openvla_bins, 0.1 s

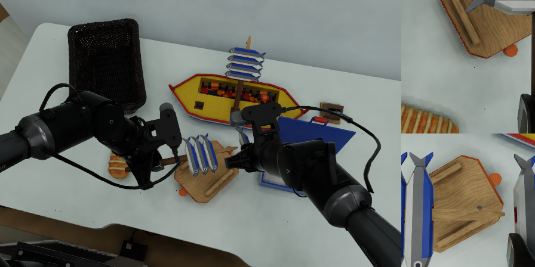R 105 45 658, -17 6 98, 97 -18 17, 19. L -89 60 641, 31 39 87, 25 85 -47, 14. Camera 823, 0 -37 -93

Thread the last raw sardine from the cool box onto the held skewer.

126 128 127 129 128 128 20 128 128 128 128 128 128 0
